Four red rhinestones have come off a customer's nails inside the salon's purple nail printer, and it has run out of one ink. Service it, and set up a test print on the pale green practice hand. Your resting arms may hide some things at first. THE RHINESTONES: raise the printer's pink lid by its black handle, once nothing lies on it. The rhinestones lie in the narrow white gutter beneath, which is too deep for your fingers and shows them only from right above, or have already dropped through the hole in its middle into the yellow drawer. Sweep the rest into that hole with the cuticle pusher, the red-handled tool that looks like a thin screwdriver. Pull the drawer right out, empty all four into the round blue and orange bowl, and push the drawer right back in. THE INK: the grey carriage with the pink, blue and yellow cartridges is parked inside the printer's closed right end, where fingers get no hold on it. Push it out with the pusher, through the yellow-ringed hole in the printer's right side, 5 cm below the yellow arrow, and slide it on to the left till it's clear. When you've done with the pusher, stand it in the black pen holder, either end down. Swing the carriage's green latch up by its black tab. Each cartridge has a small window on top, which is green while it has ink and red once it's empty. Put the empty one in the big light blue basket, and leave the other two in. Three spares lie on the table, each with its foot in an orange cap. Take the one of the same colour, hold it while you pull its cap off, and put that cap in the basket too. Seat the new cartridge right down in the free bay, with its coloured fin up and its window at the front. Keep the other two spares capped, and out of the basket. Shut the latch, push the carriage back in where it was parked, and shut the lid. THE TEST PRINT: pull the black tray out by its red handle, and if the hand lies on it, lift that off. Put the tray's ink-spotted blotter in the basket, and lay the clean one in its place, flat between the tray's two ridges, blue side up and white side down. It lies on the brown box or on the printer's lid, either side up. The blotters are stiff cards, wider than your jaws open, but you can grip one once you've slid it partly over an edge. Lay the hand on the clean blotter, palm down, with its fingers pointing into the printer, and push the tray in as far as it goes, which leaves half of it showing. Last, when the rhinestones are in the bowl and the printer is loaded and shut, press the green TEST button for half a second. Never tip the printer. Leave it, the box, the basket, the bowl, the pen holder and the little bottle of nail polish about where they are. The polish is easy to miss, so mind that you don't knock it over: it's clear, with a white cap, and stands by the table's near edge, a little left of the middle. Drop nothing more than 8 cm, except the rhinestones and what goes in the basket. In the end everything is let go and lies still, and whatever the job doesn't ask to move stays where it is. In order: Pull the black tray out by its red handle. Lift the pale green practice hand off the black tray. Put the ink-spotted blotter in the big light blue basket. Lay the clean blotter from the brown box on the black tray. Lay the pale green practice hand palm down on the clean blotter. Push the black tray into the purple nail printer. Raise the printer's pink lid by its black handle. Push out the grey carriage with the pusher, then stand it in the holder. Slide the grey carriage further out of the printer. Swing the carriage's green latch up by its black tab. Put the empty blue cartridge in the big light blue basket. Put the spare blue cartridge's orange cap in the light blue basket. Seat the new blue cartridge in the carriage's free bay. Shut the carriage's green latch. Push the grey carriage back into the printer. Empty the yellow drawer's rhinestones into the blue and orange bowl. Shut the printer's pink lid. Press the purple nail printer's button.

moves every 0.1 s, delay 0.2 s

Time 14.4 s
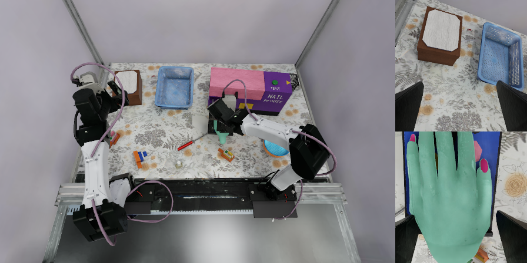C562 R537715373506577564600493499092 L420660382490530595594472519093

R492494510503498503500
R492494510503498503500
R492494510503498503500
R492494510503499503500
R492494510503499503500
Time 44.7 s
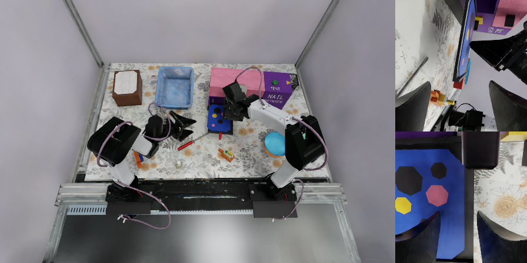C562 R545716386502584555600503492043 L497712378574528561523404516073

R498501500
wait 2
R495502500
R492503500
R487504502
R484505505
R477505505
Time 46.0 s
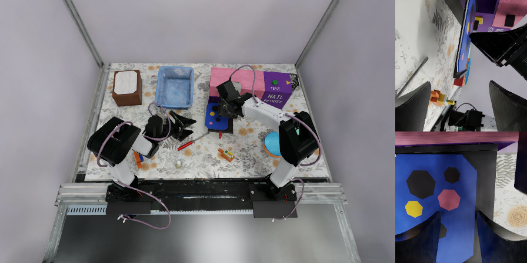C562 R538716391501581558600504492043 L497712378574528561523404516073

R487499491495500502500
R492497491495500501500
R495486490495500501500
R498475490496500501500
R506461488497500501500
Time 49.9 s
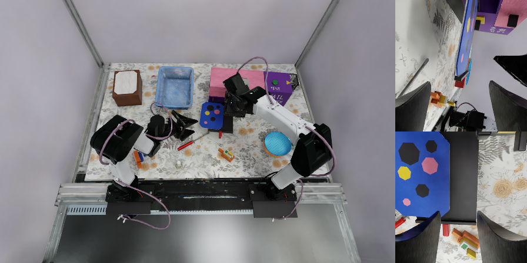C562 R543701379500584554600503495043 L500713379575529559524404516073

R485508475513506497500 L518499513503500498500
R485509477513507497500 L517498514503499498500
R485509477513507497500 L517500513
R488514486512507498500 L512499509
R492519494511508499500 L506497506
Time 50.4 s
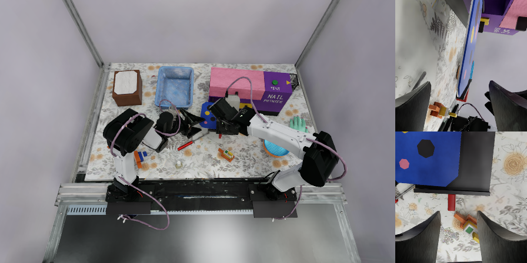C562 R536706363503580560600497498043 L508716384577529557524404515073

R498522505509508500500 L502497503
R498521511507506500500 L501497502
R497518513506505500500 L501497502
R496516514505504500500 L501497502
R498514514505503500500 L501497502
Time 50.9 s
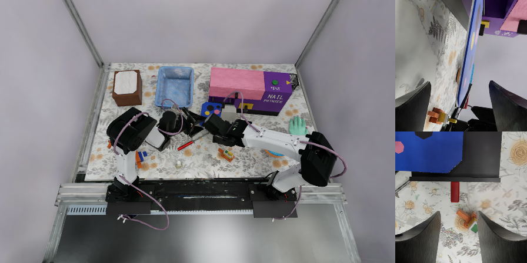C562 R534713359507576565600495495043 L510717385577528558524404515073

R499513514504503500500 L501497501
R501511512504503499500 L501497501
R501510512503502499500 L501497501
R501510511503502498500 L501498501
R502512512503502498500 L501498501
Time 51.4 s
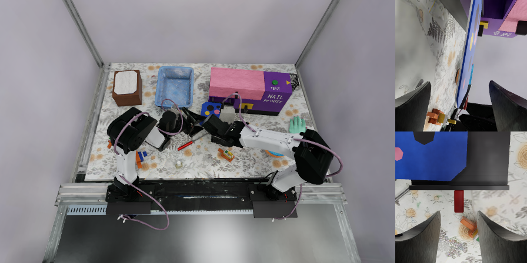C562 R533717361506575566600498494043 L510716386577528558524404515073

R501512511502501498500 L501498500
R502510509502501497500 L501498500
R501507507502501498500 L501498500
R500506505
R501506504
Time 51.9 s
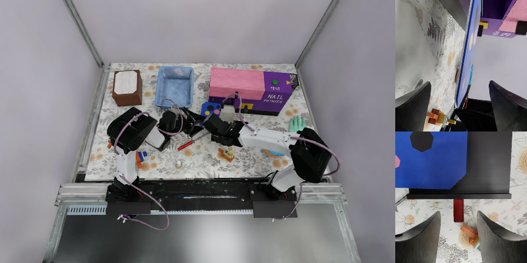C562 R533719364507574567600498493043 L510716386577528558524404514073

R501506504
R501506504501501498500
R501506504501501497500
R501506504501501498500
R501506504501501498500
R501506504
R501506504
R501505504
R501505504
R501506504 L500496500500500500460
R501505504 L500493500500500500460
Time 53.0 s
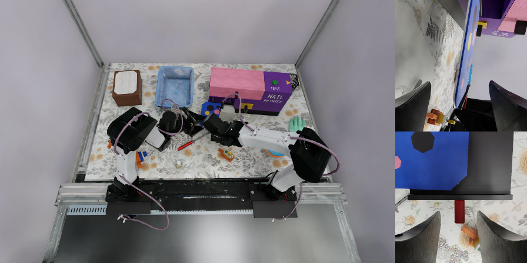C562 R533719364506574567600498493043 L510716386577527558523404514073

R501505504 L500489500500500500460
R501505504 L500486500500500500465
R501505504 L500483500500500500470
R501505504 L500482500500500500487
R501505503 L498492499497500503500
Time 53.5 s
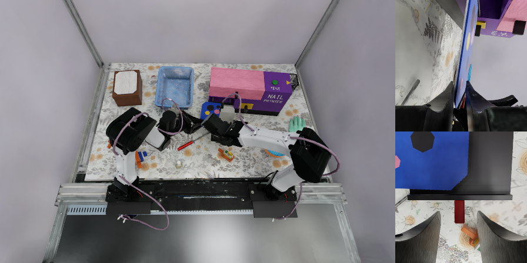C562 R533719364506574567600498493043 L510713386577525558522403513010

R501504503 L496499499496500504500
R502502502 L496495498496500503500
R502500502 L496492498497500503500
R503500502 L493489498498500502498
R503500501 L489486499
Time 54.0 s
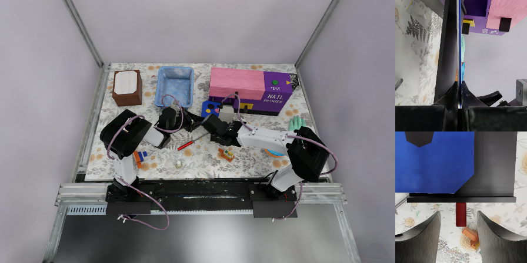C562 R533720364507574567600497493043 L511709386578525558522403513004

R503500501 L478480500
R503500501 L467475500
R503500501 L459473498
R503500501 L456476494500502503497
R502500501 L452482501499501504497
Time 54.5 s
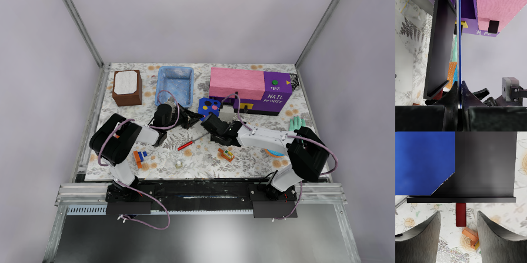C562 R533720364507574567600497493043 L506701387577525558521403514004

L449486509498500505497
L448494533496499507497
L450495555495498507497
L455495567495500507497
L457503568493501507498
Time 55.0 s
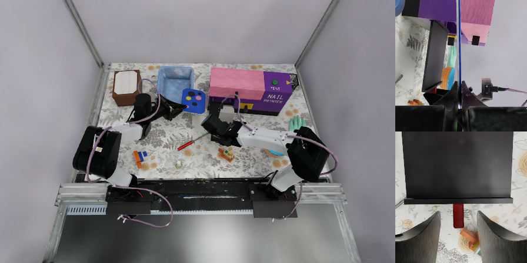C562 R534720365508573567600496492043 L486691395573526563522403514004

L459511561491501507498
L461512556491502506498
L472526537492503505498
L482540519493503503498
L493547500493504502498
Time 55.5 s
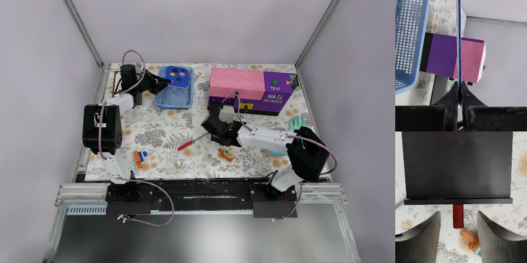C562 R534720365508573568600496492043 L467688426566532568527405518004

L499544493494505501498
L500528491498504500498
L499516491500504500498
L499508491501504500498
L499505492501503500498
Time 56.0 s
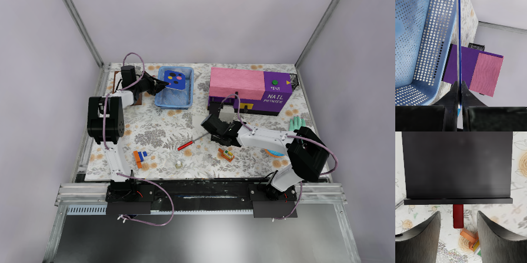C562 R534720365508573568600496492043 L464701430566538565529407525004

L499506492500503500498
L499507492499503500498
L499508491499503500498
L499508491499503500498
L499508491499503500498
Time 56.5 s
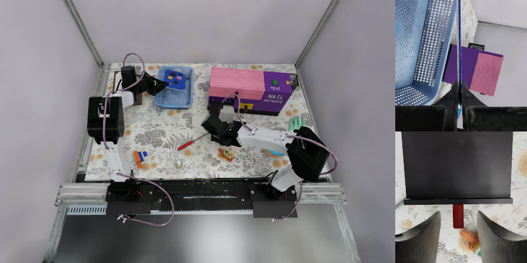C562 R534720365508573567600496492043 L464700430566537565529407523004

L499508491499503500498
L499508491499503500498
L499507492499503500498
L498504495
L498501498
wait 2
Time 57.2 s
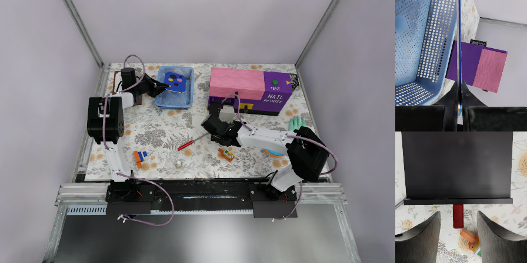C562 R534720365508573567600496492043 L464702428568537564530407523004

hold
R500500500500500500460 L499501499499500500540
R500500500500500500460 L499501500499500500540
R500500500500500500472 L499501500499500500533
R500500501501500500489
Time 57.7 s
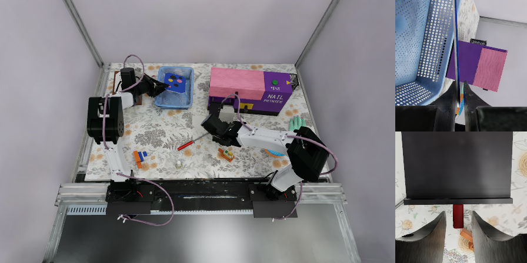C562 R534720365508573567600496492020 L464702428568537563530407522025

R500500501501500500489
R500500501500500500489
hold
R499500495 L495488496
R498499489 L491475491
R498499486 L478460492500499506500
R499499484 L468443494503499512500
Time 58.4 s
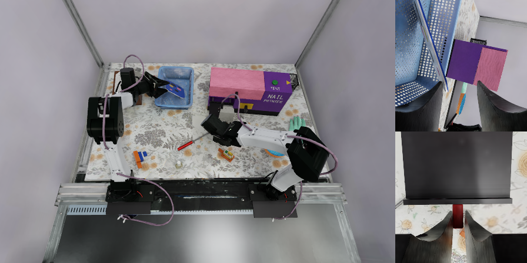C562 R534720365508573568600496492012 L464702428568537563530407523042

R499499484 L456447512508500526500
R499499485 L448463526511501537500
R499499488 L443491534508500546500
R499499490 L440518534503498550500
R500499493 L437537534498496552500
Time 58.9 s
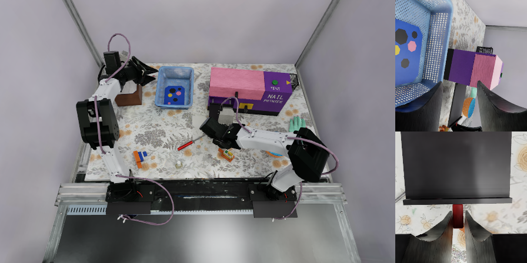C562 R534720362509573568600495492012 L449682434558544569549414513042

R500499495 L434539533498495553500
R500499496 L431528534501495555500
R500499498 L428517536504495555500
R500499498 L431512534505495552500
R500499498 L434512533505495549500
